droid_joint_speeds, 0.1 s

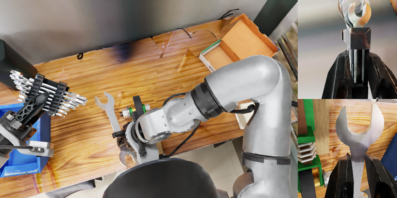R joints -112 -42 104 -34 -1 9 32, 187 52 98, 6 45 -89, -10 89 45, 17. L joints -31 96 -35 9 30 -49 38, 304 180 210, 60 -80 -3, 12 13 -98, 19. Camera 87 15 698, 30 -8 -95, -27 -96 0

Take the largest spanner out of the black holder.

[0.11, 0.30, -0.24, 0.32, 0.06, 0.03, 0.49, 1.00, 0.00, 0.00, 0.00, 0.01, 0.00, 0.00, 0.00, 1.00]
